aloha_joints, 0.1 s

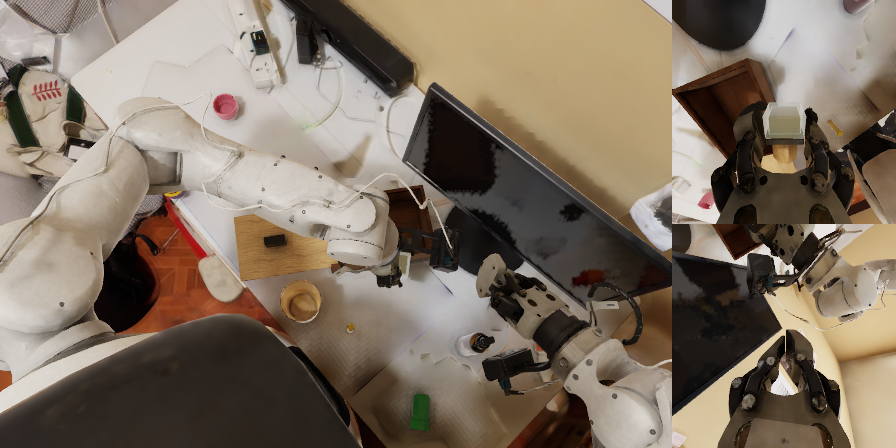R joints 38 -55 -51 -93 -137 39 -15, 447 -17 333, 3 89 -45, -80 29 52, 0. L joints 35 -55 -21 -103 35 14 -70, 401 77 104, 23 -24 -94, -72 -69 0, 46. Camera 200 -2 1041, 17 22 -96, 79 -61 0
[0.608, -0.959, -0.358, -1.791, 0.604, 0.237, -1.215, 0.39, 0.658, -0.966, -0.895, -1.617, -2.397, 0.676, -0.268, 0.00]

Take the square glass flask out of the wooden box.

[0.606, -0.972, -0.327, -1.797, 0.607, 0.265, -1.203, 0.01, 0.658, -0.966, -0.895, -1.617, -2.397, 0.676, -0.268, 0.00]
